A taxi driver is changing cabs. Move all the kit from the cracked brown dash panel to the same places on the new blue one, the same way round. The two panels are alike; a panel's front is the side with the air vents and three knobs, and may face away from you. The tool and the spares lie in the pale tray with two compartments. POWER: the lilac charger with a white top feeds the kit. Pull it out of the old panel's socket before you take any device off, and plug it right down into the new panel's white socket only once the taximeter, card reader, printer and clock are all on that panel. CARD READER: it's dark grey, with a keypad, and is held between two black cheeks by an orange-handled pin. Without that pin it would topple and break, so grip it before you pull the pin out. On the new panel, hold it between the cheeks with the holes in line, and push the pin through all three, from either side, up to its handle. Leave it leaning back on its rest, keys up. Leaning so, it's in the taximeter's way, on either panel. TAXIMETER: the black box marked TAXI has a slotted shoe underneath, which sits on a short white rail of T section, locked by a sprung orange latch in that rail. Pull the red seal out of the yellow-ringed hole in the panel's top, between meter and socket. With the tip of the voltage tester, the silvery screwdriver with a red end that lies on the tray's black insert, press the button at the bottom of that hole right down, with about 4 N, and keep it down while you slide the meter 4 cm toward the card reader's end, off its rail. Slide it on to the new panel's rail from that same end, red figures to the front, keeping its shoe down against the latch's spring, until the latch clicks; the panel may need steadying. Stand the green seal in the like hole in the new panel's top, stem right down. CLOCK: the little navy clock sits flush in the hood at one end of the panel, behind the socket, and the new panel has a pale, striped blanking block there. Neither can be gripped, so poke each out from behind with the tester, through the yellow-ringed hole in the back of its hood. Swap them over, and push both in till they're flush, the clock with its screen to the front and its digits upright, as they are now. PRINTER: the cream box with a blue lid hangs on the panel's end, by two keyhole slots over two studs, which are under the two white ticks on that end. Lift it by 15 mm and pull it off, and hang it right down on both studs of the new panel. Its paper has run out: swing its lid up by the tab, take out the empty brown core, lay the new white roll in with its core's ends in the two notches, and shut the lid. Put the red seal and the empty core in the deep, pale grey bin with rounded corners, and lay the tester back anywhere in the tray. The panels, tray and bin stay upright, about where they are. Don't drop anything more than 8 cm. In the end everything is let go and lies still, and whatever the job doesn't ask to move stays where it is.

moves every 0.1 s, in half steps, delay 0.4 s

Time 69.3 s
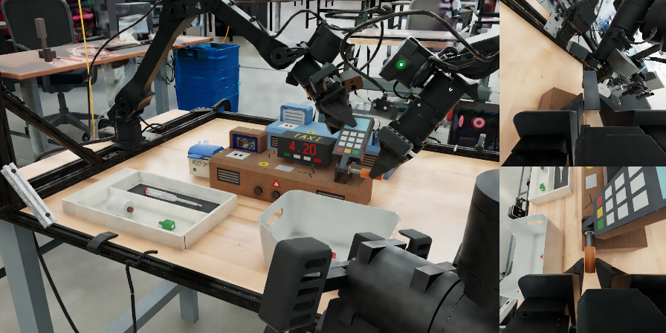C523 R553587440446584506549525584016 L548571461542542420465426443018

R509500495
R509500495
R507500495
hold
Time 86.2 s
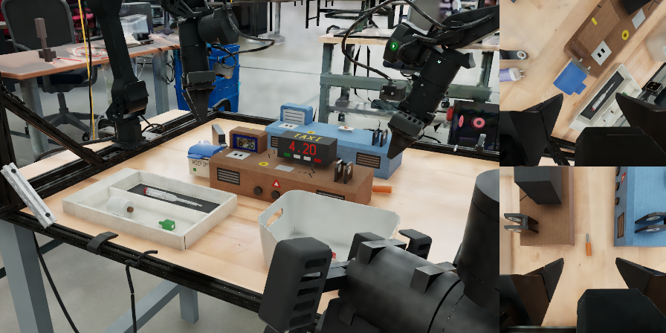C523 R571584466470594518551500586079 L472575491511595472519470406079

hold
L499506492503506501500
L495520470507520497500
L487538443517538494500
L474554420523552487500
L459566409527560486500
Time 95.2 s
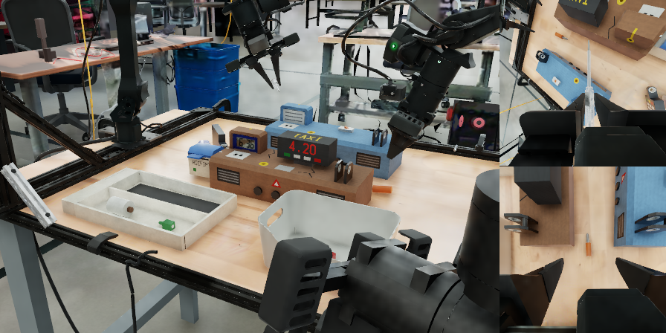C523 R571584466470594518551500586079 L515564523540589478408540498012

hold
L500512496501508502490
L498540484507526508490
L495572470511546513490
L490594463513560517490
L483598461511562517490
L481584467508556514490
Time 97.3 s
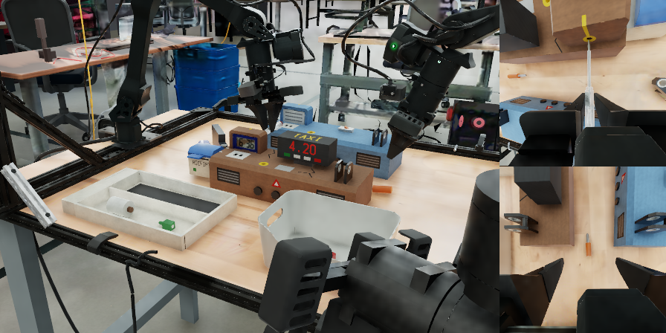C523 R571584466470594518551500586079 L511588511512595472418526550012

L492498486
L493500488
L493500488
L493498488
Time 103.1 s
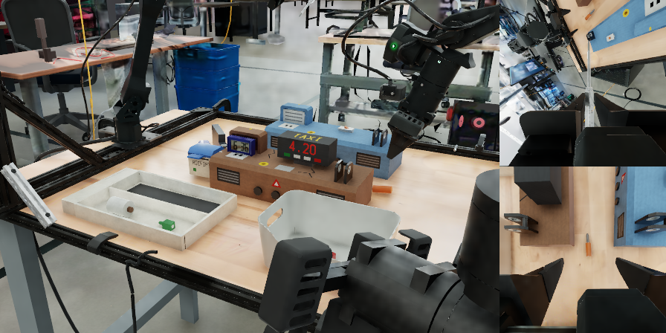C523 R571584466470594518551500586079 L539516550573559465472572564012

L512530508498498505490
L539608530491496522490
L558704551482494543490
L549774561474492557490
L519788551473492557490
L491750533476494550490
L481662518484496532490
L489564506494498513490
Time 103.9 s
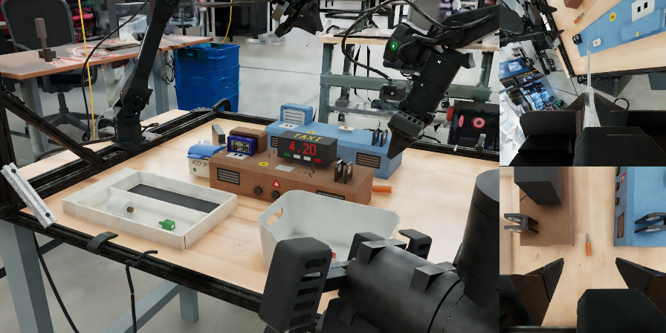C523 R571584466470594518551500586079 L546545556561569462456570556012

L500510500
hold
hold
hold
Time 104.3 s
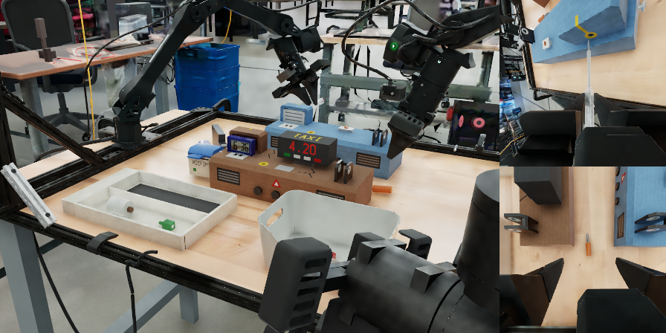C523 R571584466470594518551500586079 L544587562540579453434560545012

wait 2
L497500497497500499490
L494500496
L492500490
L491500488
L491500486
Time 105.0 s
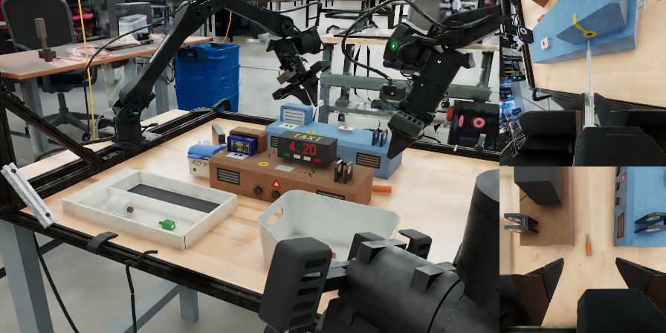C523 R571584466470594518551500586079 L544588562540579453434561545012

L493500488
L493500488
L493502488
L493500488
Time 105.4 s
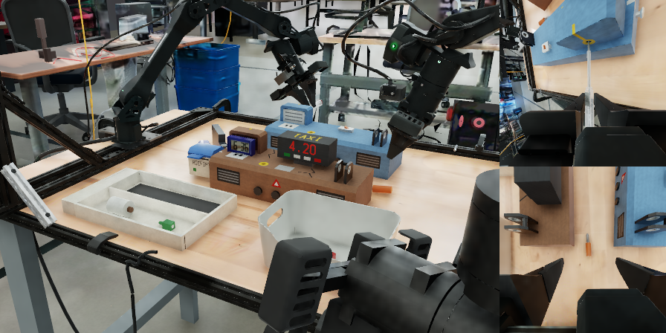C523 R571584466470594518551500586079 L542588560541578453434561544012

L493500488
L491500488
L491500488
L493500488
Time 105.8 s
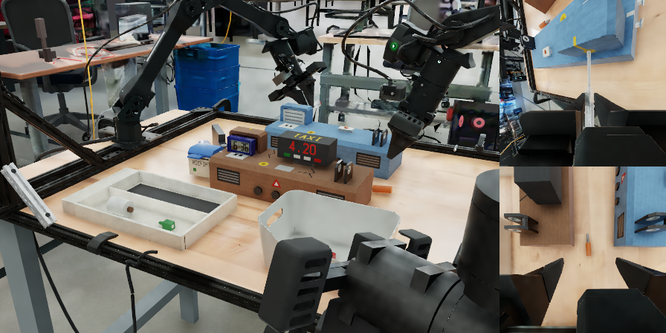C523 R571584466470594518551500586079 L541588558541578453434561544012

L493500488
L493502488
L491502488
L495500493
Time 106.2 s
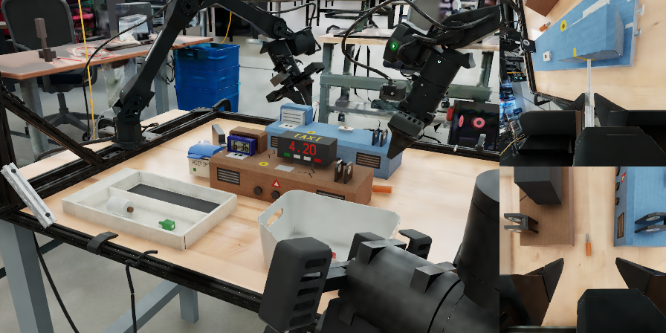C523 R571584466470594518551500586079 L539588556541578453434561544012

hold
L505498507
L510498515
L512498519
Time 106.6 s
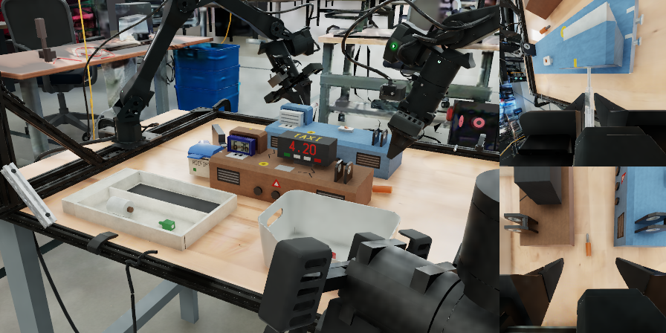C523 R571584466470594518551500586079 L538588553541578453434561544012

L510498515
L509498514
L509500512
L508500510
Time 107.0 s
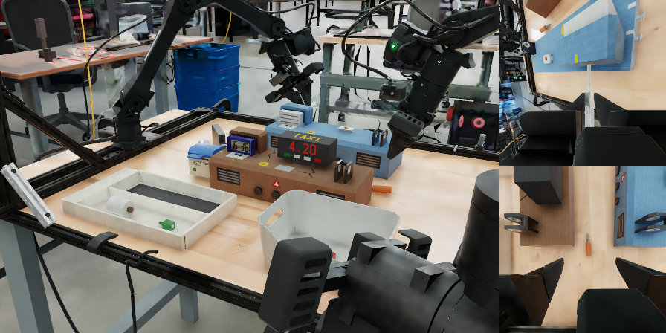C523 R571584466470594518551500586079 L539588555541578453434561544012

L505500509
L505500509
L505500509
L505500507
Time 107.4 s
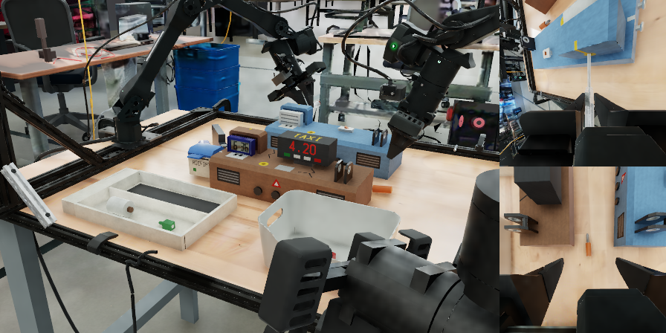C523 R571584466470594518551500586079 L541588557541578453434561544012

L505500507
L505500509
L507500508
L507500508
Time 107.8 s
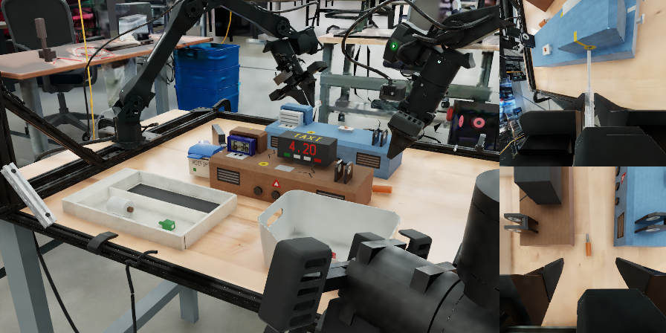C523 R571584466470594518551500586079 L542587559541578453434561544012

L505500507
L505498507
L505500507
L504500505
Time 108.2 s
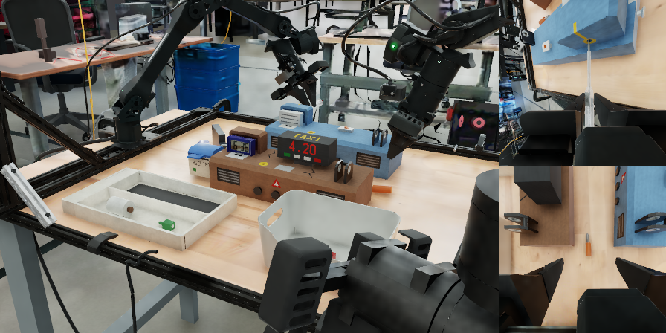C523 R571584466470594518551500586079 L543588561541578453434561544012

hold
hold
hold
hold
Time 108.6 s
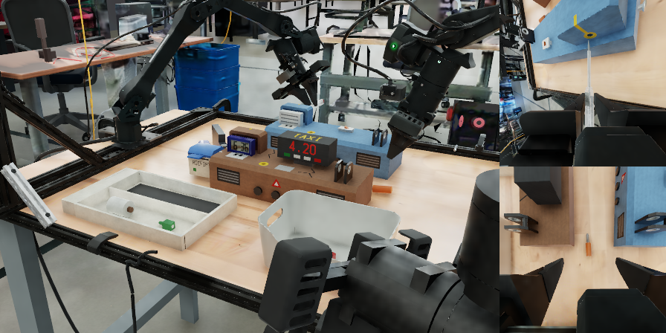C523 R571584466470594518551500586079 L544587562541578453434561544012

L503496501502502499490
L516486496511502494490
L533472496524504484490
L551452494536504476490
L564428489544504469490
L576398482549500460490
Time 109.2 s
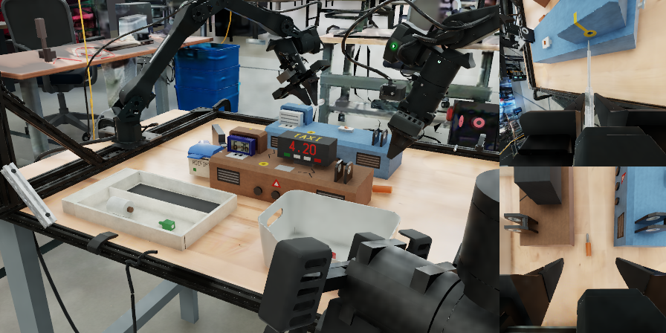C523 R571584466470594518551500586079 L545587563541578453435561545012

L582368473551498453490
L579336466552492444490
L568304455548488435490
L548276441541482429490
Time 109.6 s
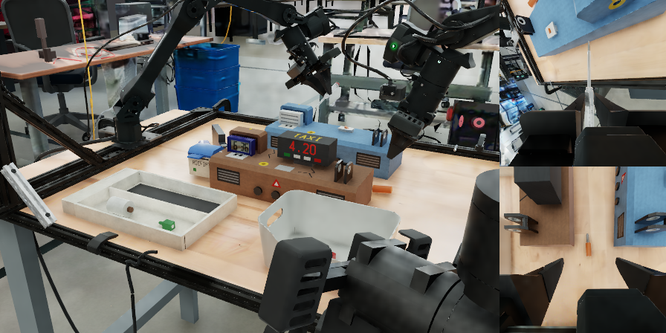C523 R571584466470594518551500586079 L556576561554580472447558562012

L520254435531478424490
L486244428520476422490
L449242434508474420490
L416252442496474422490
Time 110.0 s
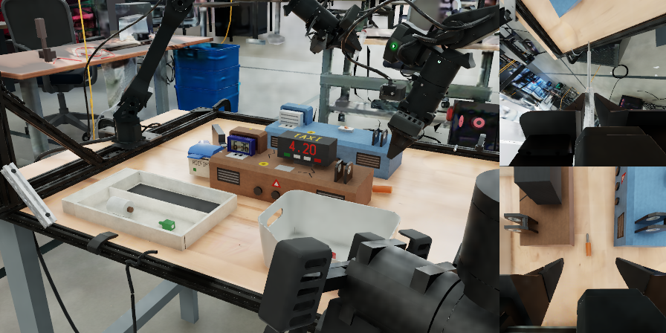C523 R571584466470594518551500586079 L571542552583556500465550579012

L391272454485476427490
L370298468476478432490
L361332484471480440490
L364366496468484448490
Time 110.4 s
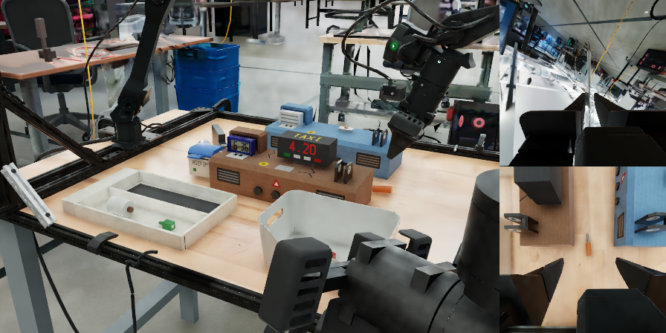C523 R571584466470594518551500586079 L568491538598505520480554582012

L378398505467488457490
L399426510470492466490
L427452511479494478490
L456474508487498488490
